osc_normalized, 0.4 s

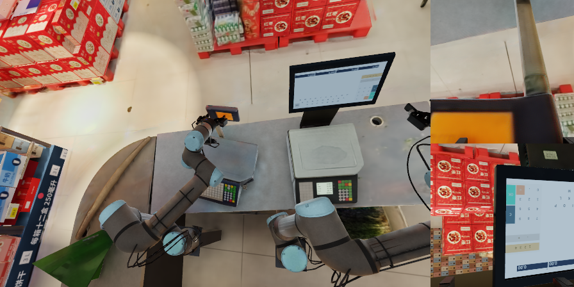R 601 -712 580, 91 36 -23, -34 93 10, 88. L 659 82 408, 73 -9 -67, 13 99 0, 88. Camera 144 -199 1398, 33 25 -91, 9 -97 -24

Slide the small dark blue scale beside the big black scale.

[0.000, 0.000, 0.000, 0.000, 0.000, 0.000, -0.99, 0.021, 0.002, 0.005, -0.009, -0.001, 0.167, -0.99]
